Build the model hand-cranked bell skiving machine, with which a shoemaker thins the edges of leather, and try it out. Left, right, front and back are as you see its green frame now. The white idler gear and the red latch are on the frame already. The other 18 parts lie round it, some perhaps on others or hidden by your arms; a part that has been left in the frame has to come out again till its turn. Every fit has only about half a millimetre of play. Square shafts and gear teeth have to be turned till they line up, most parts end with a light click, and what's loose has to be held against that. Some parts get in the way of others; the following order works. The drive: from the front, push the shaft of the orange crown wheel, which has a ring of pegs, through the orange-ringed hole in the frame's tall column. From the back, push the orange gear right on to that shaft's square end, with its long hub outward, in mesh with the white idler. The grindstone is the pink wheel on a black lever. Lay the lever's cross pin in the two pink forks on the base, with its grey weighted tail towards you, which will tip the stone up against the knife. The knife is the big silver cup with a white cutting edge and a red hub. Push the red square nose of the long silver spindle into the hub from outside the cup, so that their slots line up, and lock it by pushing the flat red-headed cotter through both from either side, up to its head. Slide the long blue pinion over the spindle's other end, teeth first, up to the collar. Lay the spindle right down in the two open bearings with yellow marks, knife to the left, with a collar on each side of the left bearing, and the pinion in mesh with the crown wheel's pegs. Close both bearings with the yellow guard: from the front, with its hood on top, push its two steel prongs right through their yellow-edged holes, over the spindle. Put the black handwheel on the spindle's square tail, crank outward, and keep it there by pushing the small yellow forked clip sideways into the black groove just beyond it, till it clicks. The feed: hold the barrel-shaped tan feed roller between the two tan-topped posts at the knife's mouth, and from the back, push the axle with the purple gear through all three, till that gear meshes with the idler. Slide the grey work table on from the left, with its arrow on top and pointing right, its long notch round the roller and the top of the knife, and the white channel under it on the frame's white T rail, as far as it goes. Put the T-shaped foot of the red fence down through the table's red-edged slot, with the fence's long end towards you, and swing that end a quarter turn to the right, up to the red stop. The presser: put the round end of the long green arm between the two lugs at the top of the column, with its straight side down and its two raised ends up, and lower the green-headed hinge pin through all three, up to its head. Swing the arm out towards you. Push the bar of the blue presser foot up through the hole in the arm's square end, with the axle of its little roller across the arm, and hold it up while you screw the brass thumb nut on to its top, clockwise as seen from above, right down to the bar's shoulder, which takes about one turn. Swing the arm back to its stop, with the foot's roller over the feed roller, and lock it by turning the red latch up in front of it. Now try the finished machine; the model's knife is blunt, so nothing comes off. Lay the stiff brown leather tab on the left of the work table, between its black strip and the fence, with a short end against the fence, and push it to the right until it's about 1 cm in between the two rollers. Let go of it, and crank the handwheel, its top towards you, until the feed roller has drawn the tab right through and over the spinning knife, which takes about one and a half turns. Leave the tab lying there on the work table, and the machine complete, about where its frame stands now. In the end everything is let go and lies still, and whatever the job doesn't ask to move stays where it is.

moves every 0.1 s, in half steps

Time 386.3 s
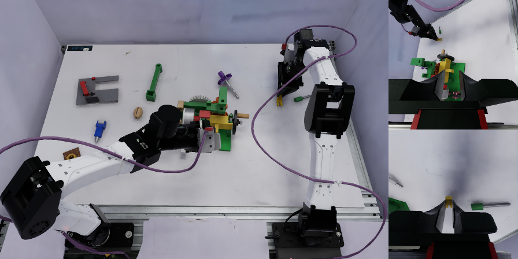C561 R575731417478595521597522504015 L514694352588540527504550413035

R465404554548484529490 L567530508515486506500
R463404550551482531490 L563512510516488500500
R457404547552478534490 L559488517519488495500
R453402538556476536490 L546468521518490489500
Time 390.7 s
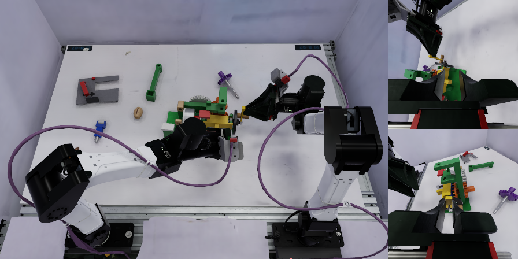C561 R534700380401502513513525596015 L525698353585539535508557418035

R500488504
R500490504
R500490504
R501492503
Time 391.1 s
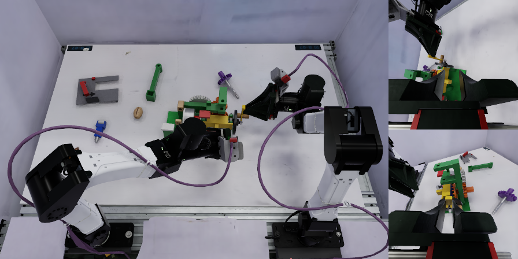C561 R534700380401502513513524596015 L525698353585539535508557418035

R501494503
R500496500
hold
hold
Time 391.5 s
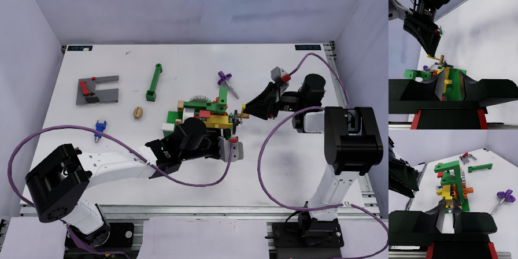C561 R534699381401502513513523596015 L525698353585539535508557418035

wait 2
R498510499
R497516496497500501490
R497518496
R497518496
R497520496
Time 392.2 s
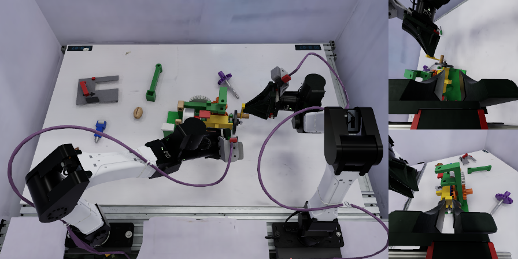C561 R534698381401502513513519597015 L525698353585539535508557418035

R498522495491500500490
R500522496490500501490
R500524496490500501490
R500522496491500500490
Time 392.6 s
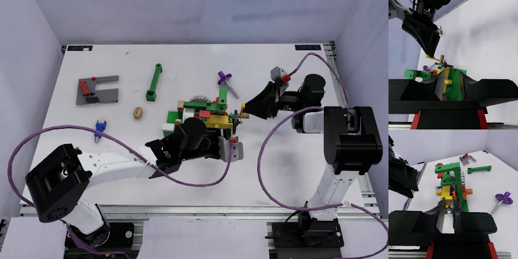C561 R534699381401502513513520597015 L525698353585539535508557418035

R500522496493500501490
R500518496
R500514496
R501510498
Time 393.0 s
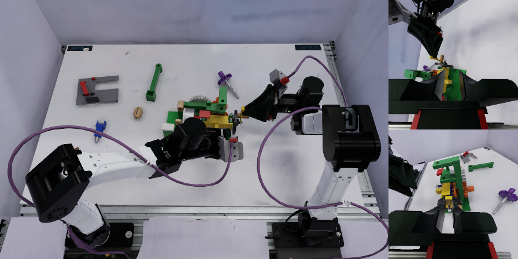C561 R534702380401502513513523596015 L525698353585539535508557418035

hold
hold
R500500500
R500502500
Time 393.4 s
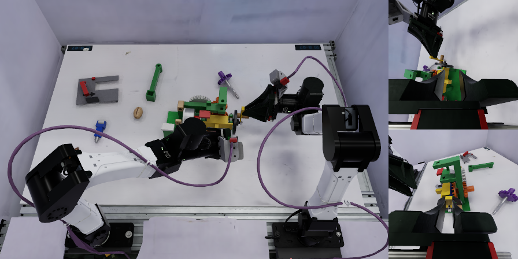C561 R534702380401502513513522597015 L525698353585539535508557418035

hold
R500504500
hold
R500502500
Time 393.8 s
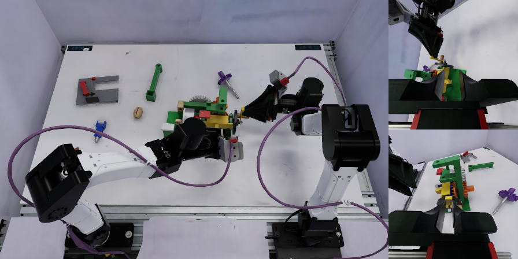C561 R534702380401502513513522597015 L525698353585539535508557418035

R500502500
R498502499
R499504497
R499504497
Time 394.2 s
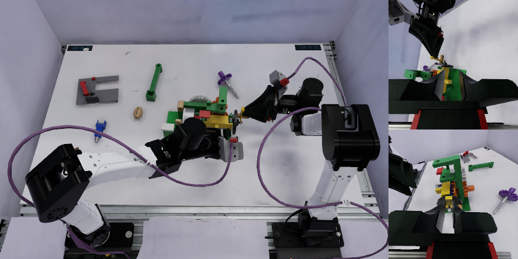C561 R534702380401502513513523597015 L525698353585539535508557418035

R500504500
hold
R499502502
R497502501
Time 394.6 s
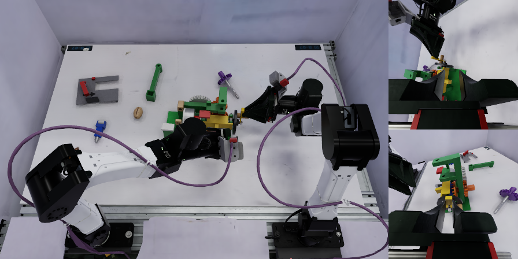C561 R534703380401502513513523597015 L525698353585539535508557418035

hold
hold
hold
R497502501
hold
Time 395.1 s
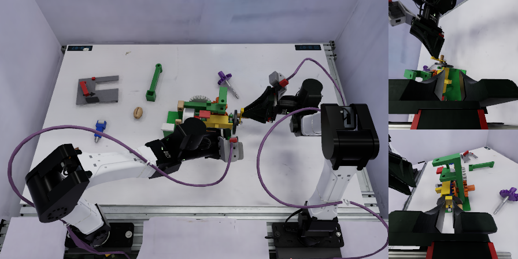C561 R534703380401502512512522597015 L525698353585539535508557418035

R497504501
R500504500
hold
R502504501
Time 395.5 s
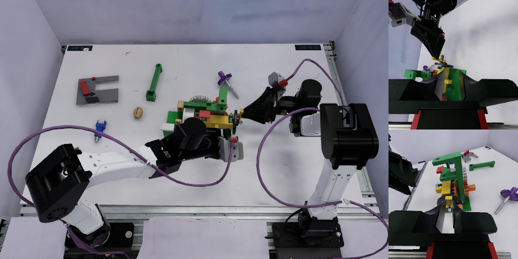C561 R533704380401502512512523597015 L525698353585539535508557418035

hold
R501502503
R501502503
R502502501
R502504501
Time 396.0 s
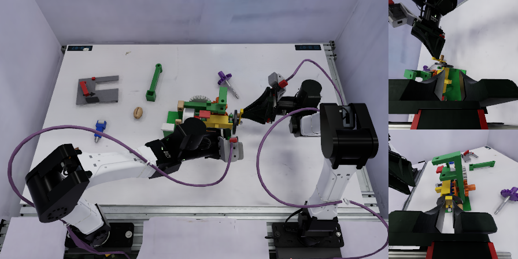C561 R533704380401502512512523597015 L525698353585539535508557418035

hold
hold
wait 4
R500504500
R502508501
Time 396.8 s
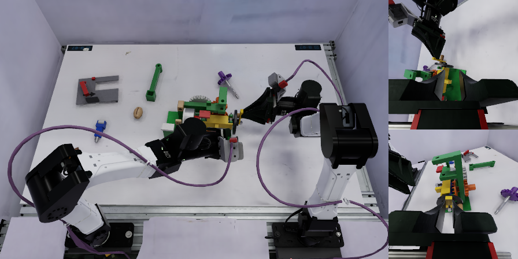C561 R533704380401502512512522597015 L525698353585539535508557418035

R503510499
R503512499
R502514497
R502516497
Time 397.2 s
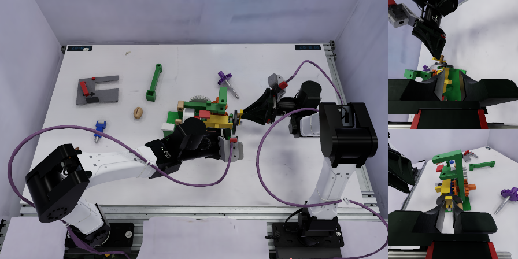C561 R533705379401502512512522597015 L525698353585539535508557418035

R502518497
R503512499
R501510498
R501510498
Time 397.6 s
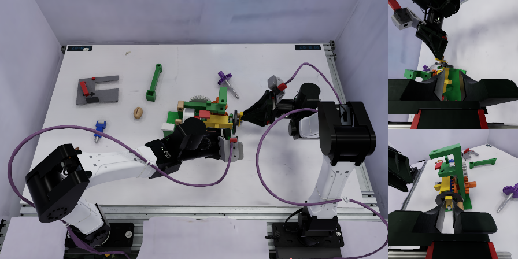C561 R533707379401502512512524596015 L525698353585539535508557418035

R500510496500500500490
R498510495
R499510493498500499490
R498512492494498499490
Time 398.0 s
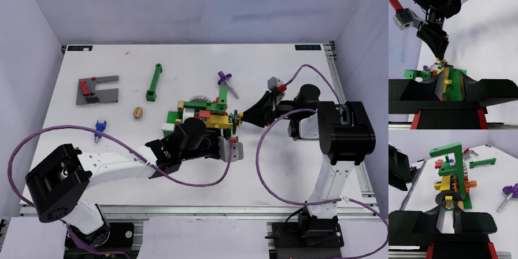C561 R533708379401502513513522597015 L525698353585539535508557418035

R499514490491498500490
R497516489488498500490
R499516490488498500490
R499516490488498500490
R500516491488498500490
R500516491488498500490
R500516491488498500490
R499516490488498500490
R499516490488498500490
R499516490488498500490
R500514491491500500490
R501512494491500500490
R502508497494500499490
R501504498496500500490
R501502498497500501490
R500500500
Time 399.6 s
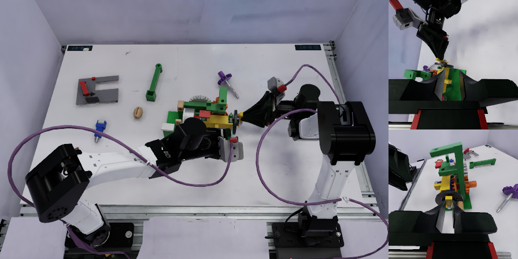C561 R533708379401502512512522597015 L525698353585539535508557418035

R500500500498500499523
R500500500498500499523
R500502500498500499522
hold
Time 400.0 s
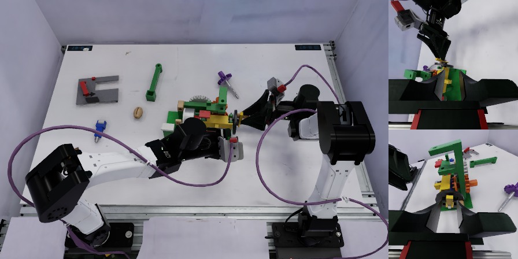C561 R533709379401502512512524596037 L525698353585539535508557418035

R499496502
R501494503
R501494503
R501492503
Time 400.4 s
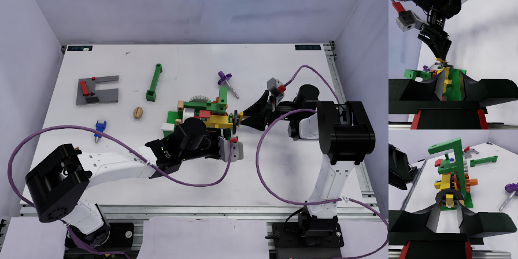C561 R533709378401502512512525596038 L525698353585539535508557418035

R501490503
R500486504
R501482507506500501500
R501480507507500499500
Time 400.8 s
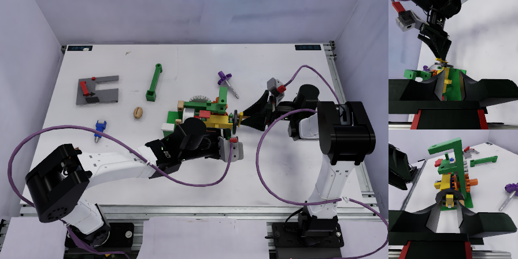C561 R533709378401502512512524596038 L525698353585539535508557418035

R501478510507500499500
R502480508506500501500
R500482509506500501500
R500486509
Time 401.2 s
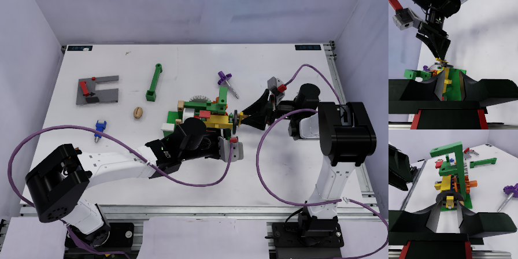C561 R533708379401502512512523597038 L525698353585539535508557418035

R501490507
R502478505
R500464504
R504444505500502500500 L493496501
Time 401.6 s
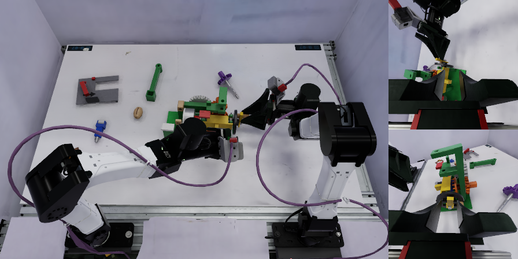C561 R533706379401502512512522597038 L525698353585539535508557418035

R509424508500504500500 L486492501
R515428531497512498500 L461478501496496503500
R520442555493520496500 L436466496494494503500
R524464571489524496500 L417452497494492503500
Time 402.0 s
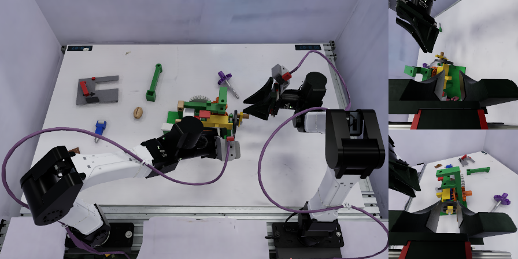C561 R534695382401502516516520597038 L520697353584542536508555417035

R517484585485528494500 L411452503489486503500
R505492592483528493500 L415470508483484506500
R496498601483528490500 L418494511475480511500
R494510577483522493500 L441506508478484511500
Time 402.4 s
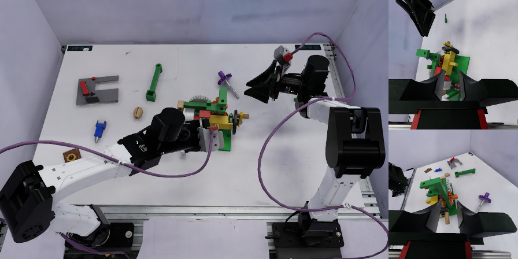C561 R536689396404505528529521593038 L508692355579546541513552415035

R490528575480522491500 L454496513478482506500
R485536576476522489500 L462482522480480503500
R484530594480524487500 L459474537479476500500
R486526577484520488500 L468472533485478498500
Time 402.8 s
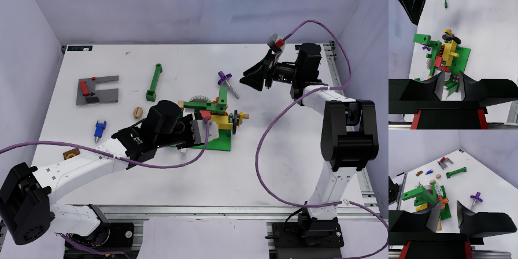C561 R534689407408512537539526588038 L501692359573553543519545413035

R486532575483520486505 L469484531481478501507
R485540576480522482505 L469496531477476503507
R480538589479524479500 L463498541475472504506
R475544594479526472500 L455500551472466505500
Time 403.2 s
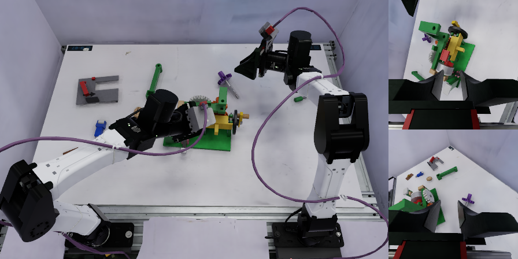C561 R531690419413521545549528583042 L497692364567558545527537411041

R474552591476528468500 L450502552472462505500
R483554571477526471500 L459502541476468505500
R484564562476526466500 L452506544474464506507
R486570554473528462500 L448506549472460505507
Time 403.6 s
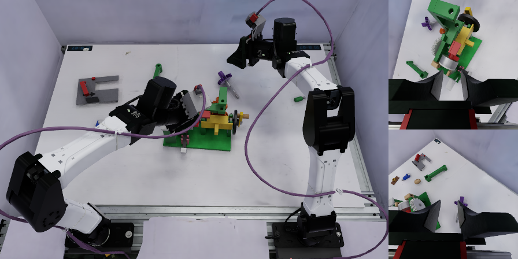C561 R526693431422535552562527574042 L491694371559566547539528412045

R484572553475528454506 L436508561469452506509
R483576543476526450506 L430510564468448507505
R490582522475524447505 L427516557468448507507
R499586511474522444500 L425518552467448509500
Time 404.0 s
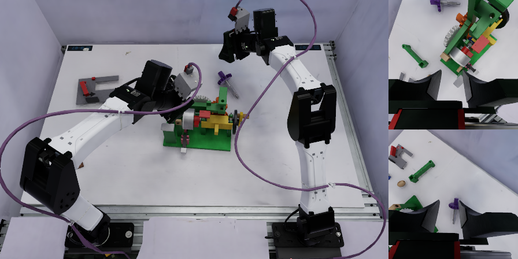C561 R521698438437554556574518565048 L483697382546575548557517419054

R510594499475520442500 L421522547468448507506
R514600492476520441500 L420522545468448507500
R514610492480514450500 L416526543468448507506
R513616493483510461500 L416528540468446507500
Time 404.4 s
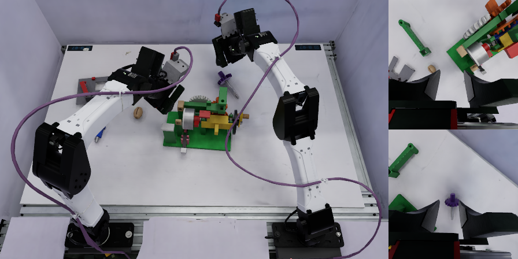C561 R520708438456571555581505558048 L472701390533583545573508432060

R514592496488506473500 L415534537468446507500
R512560502494504483500 L413540532470448508500
R508528507500502491500 L435528518478460506500
R503508511 L438532516478462506500
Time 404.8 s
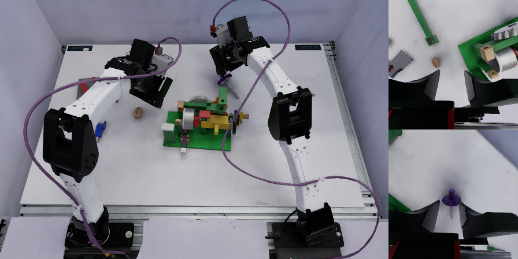C561 R521717436464578552583501556048 L461709395521590539586502449061

R503506511 L439534519481462505500
R501506510 L445528524484464505500
R501506510 L438538520483464506500
R500506509 L441538515483466506500
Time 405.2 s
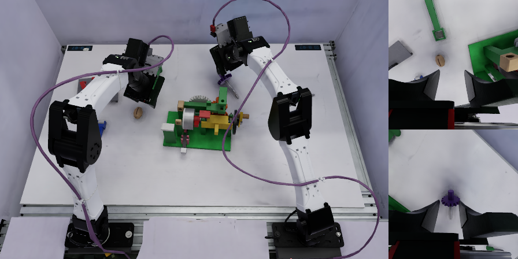C561 R522716437464577553583500556048 L454715399514593533592499462061

R499506506 L448534515485468506500
R498508503 L454528513488472505500
R498510499 L466516508493478505500
R499510497 L469510506494482506500
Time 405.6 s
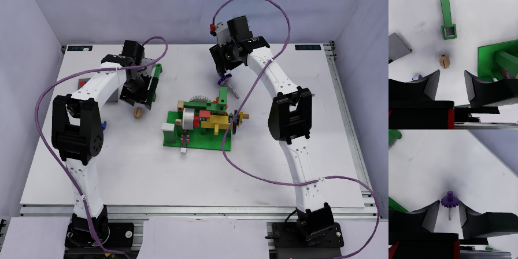C561 R521716438464576554582499557048 L449721400511595529596498471061

R501512498 L473504508495484504500
R501510498 L473506508495484504500
R501506498 L471508507494484506500
R499504497 L470508504494484506500
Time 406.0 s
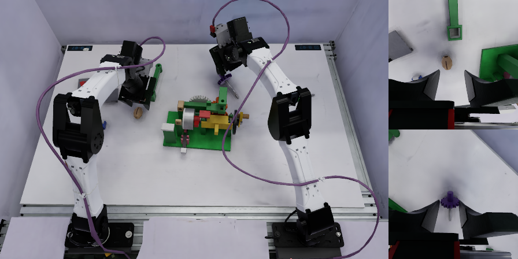C561 R521717438464577553582499557048 L447723401509596527597498476061

L473506503494484506500
L473506503495486504500
L475502504495486504500
L477500503497488505500
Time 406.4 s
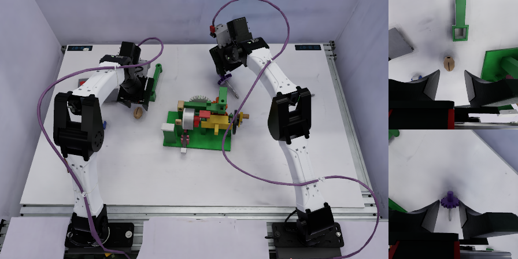C561 R521718438464577553582499557048 L445725402508596526598498479061

L483496502497490505500
L486494501497492505500
L487492499498494503500
L487492499500494504500
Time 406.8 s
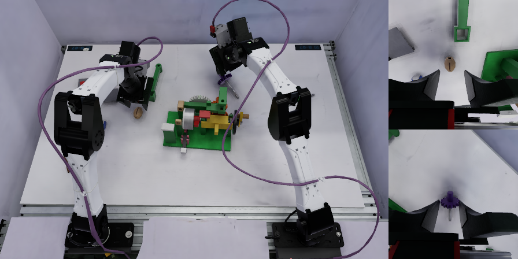C561 R521718438464577553582499557048 L444725402507596526598498481061

L488494498500494504500
L489496499498496503500
L494494499
L497496501
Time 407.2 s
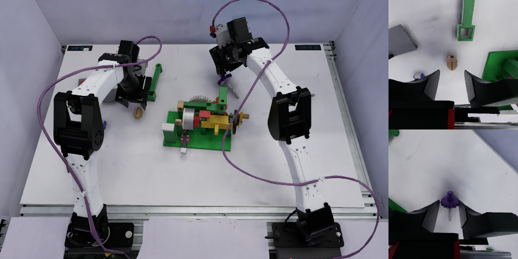C561 R521718437464577553582499557048 L443725402505597525599500483061

hold
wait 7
R499500506 L501514498
R495500513503502502500 L500528496497500501500
R492500514 L500528496
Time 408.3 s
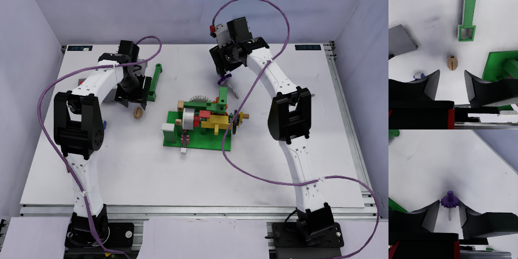C561 R521717437464577553582499557048 L443725402505597525599500483061

R493504517 L500528496
R494504515 L499520497
R495508513 L501512498
R497510510 L500510500
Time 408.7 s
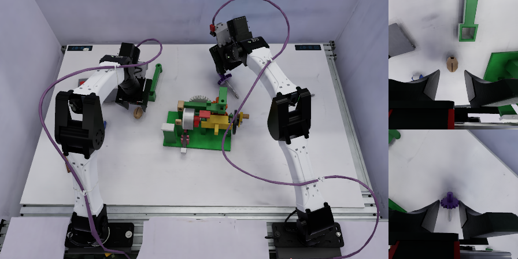C561 R521717438464576554583499556048 L443727401504597524599500483061

R497510510 L501508498
R495512509 L500516500
R496512507 L502520501
R497518505500502500500 L502526505503500499500
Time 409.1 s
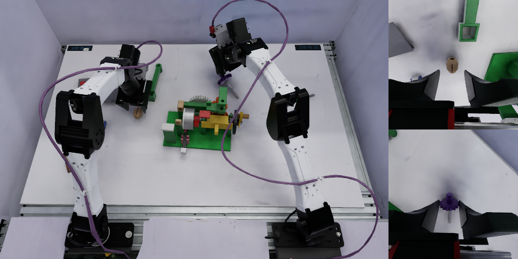C561 R521719439464577553583499556048 L443729401504597524599500483061

R497524505499500502500 L502530505
R497530505 L502530505
R494534506 L502526505
R494530506 L502520505
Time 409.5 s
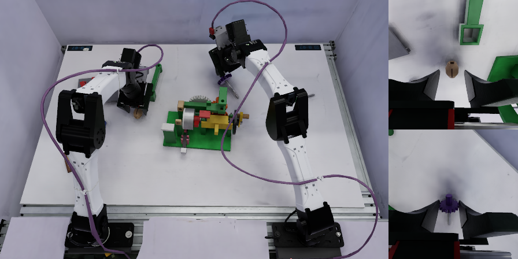C561 R521722440465577554583499556048 L443733401504597524599500483061

R494530506498502499500 L503518504
R495530504 L501516503
R495530504 L501512503
R493522505 L501508503
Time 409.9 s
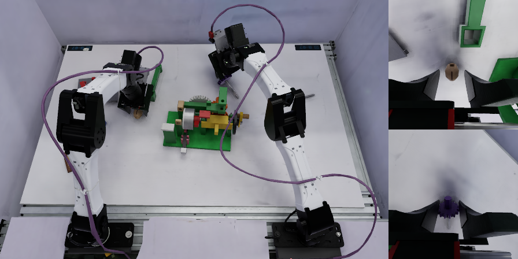C561 R521727440465578552583499556048 L443735402505597524599500483061

R491506504 L500504500
R491498504
R492496502
R492494502
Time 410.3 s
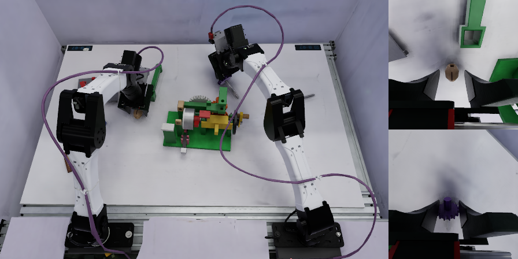C561 R521728440466578552583499556048 L443735402505597525599500483061

R492494502
R492494502
R492494502
R494494503503500504460 L502500501502500501460
